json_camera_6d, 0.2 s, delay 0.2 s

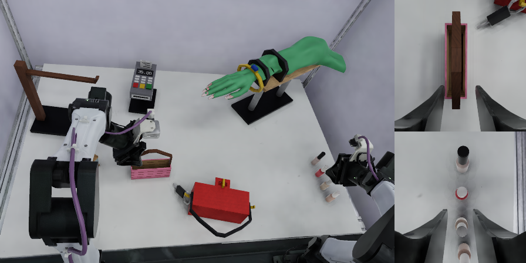R 460 132 971, -20 -29 94, 98 2 21, 32. L -164 70 831, 64 35 68, 18 80 -58, 40. Camera 859, 18 -57 -80
{"right": {"position": [0.460, 0.132, 0.971], "rotation": [0.076, -0.957, -0.279, 0.978, 0.016, 0.209], "gripper": 0.032}, "left": {"position": [-0.164, 0.070, 0.831], "rotation": [0.748, -0.490, -0.447, 0.178, 0.797, -0.576], "gripper": 0.040}}

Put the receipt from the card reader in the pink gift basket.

{"right": {"position": [0.460, 0.132, 0.971], "rotation": [0.075, -0.957, -0.280, 0.978, 0.016, 0.208], "gripper": 0.032}, "left": {"position": [-0.183, 0.041, 0.807], "rotation": [0.745, -0.493, -0.450, 0.209, 0.813, -0.543], "gripper": 0.040}}
